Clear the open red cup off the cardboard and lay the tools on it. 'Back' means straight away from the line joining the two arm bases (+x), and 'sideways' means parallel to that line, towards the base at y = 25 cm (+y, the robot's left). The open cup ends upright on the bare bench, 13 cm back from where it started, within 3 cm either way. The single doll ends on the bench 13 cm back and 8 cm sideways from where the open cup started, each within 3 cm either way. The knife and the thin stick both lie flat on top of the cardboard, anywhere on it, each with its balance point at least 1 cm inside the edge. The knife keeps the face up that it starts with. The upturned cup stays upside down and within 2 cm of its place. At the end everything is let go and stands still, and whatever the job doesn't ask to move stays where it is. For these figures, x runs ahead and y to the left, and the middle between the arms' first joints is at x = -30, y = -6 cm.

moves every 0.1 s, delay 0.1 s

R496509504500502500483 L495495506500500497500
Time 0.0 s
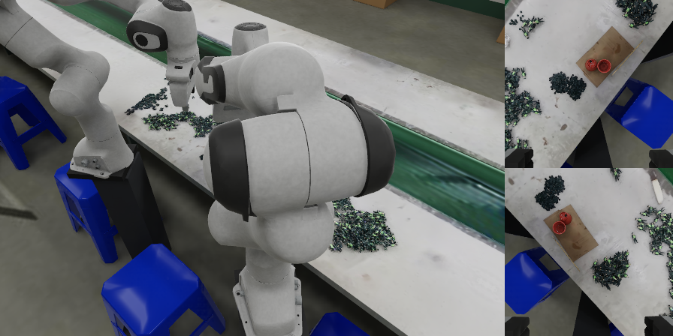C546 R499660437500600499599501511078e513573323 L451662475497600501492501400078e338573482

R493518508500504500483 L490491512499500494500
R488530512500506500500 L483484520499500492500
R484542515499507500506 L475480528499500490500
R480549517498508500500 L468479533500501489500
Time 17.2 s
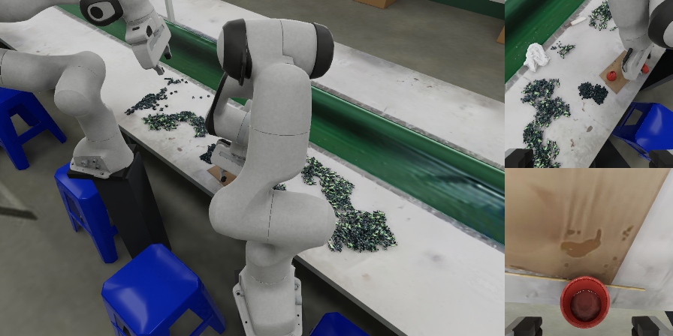C546 R481726442468583455581500442061e511583405 L433645497526597499491501400078e301607479

R495519498
R494519498
R495517499
R495514500
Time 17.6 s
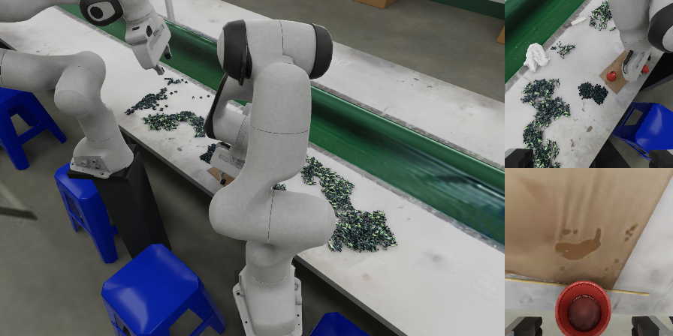C546 R481729441468583455581499441061e511584406 L432645497526597499491501400078e301607479

R496512501
R496510502
R497509502
R497506502
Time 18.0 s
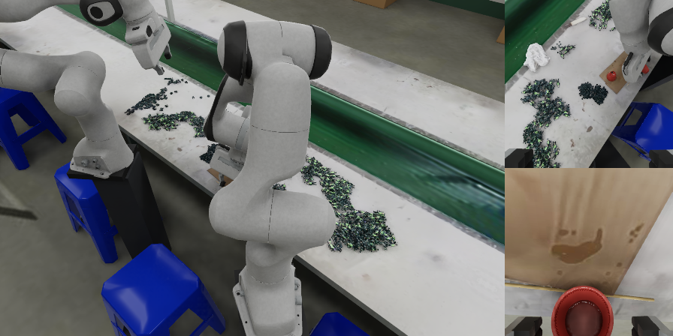C546 R481731441468583455581500442061e511585408 L432645497526597499491501400078e301607479

R498504503
R498501504
R499499504
R500499502
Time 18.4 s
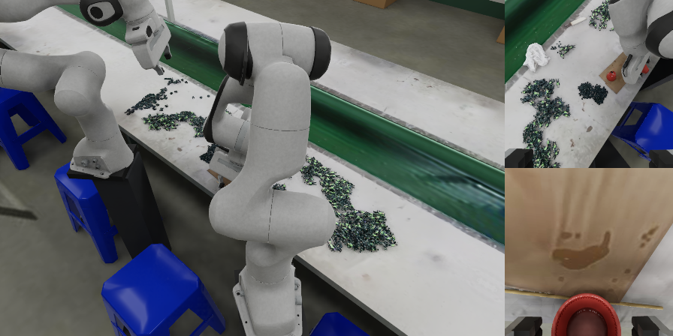C546 R480732441468583455581500442061e511586409 L432645497526597499491501400078e301607479

hold
hold
hold
hold
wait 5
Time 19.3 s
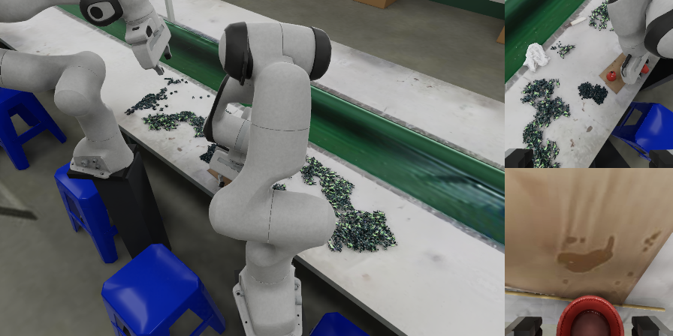C546 R480732442467583455581500442061e511586409 L432645497526597499491501400078e301607479

hold
R500499499500499499465
R500499500501499499465
R501499500501499499480
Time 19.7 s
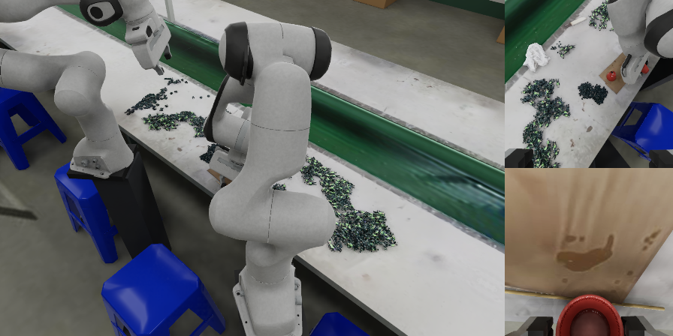C546 R480732442467583455581500442041e512586409 L432645497526597499491501400078e301607479

R501499500501500499489
R501499500501500499489
R501499500501500499489
R501491500
R501483500
R504474505
R506465508
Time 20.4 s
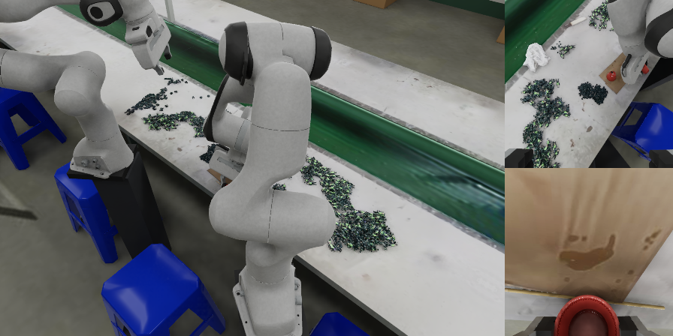C546 R480731442467583455581501442037e511586408 L432645497526597499491501400078e301607479

R512469518507500494490
R518476527513500489490
R522486531518501485490
R523493532520501482490
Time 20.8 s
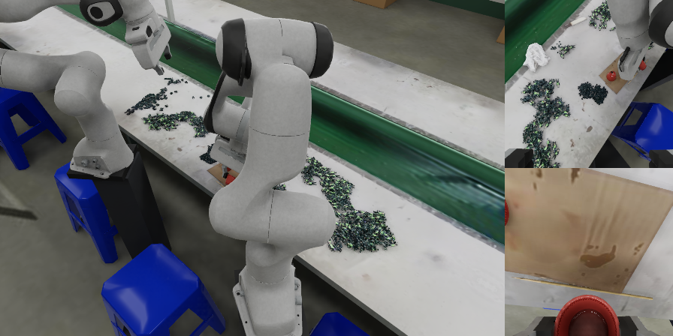C546 R482724449470588463582503442037e510582404 L432645497526597499491501400078e301607479

R521497530521501481490
R520497530521500481490
R519496531522500481490
R518495533522501482490
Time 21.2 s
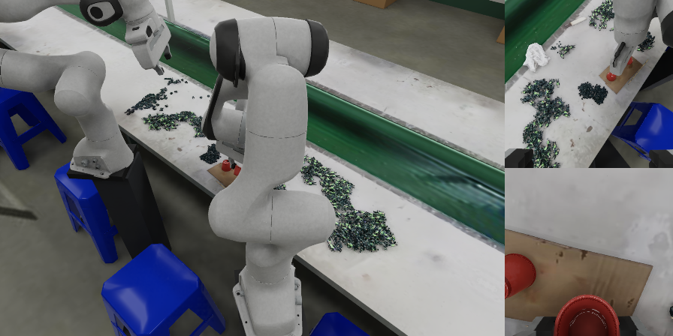C546 R489724460486598484582502443037e507581402 L432645497526597499491501400078e301607479

R515496535522501483490
R511498536522501483490
R507501537522501484490
R503506539522501484490
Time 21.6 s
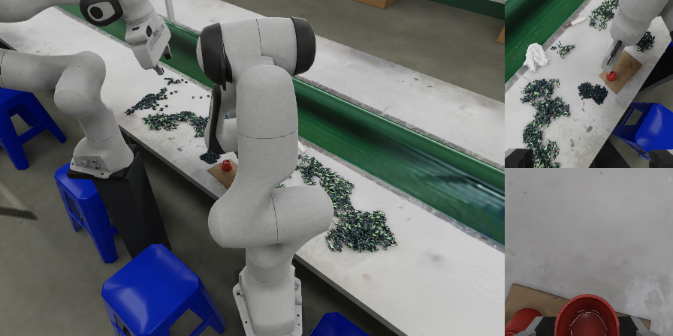C546 R494723471504600508582501443037e500581402 L432645497526597499491501400078e301607479

R501510540521501484490
R501511541520501484490
R501511537516500487490
R501512534515500488490
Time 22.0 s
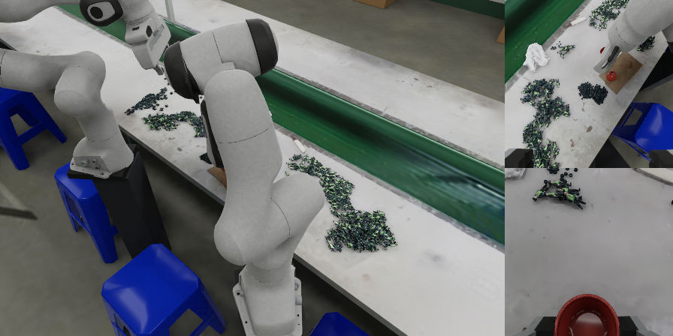C546 R495723479518595527582501442037e483587403 L432645497526597499491501400078e301607479

R503513530514500489490
R504512527513500490490
R502511524512501491490
R500509521510501493490
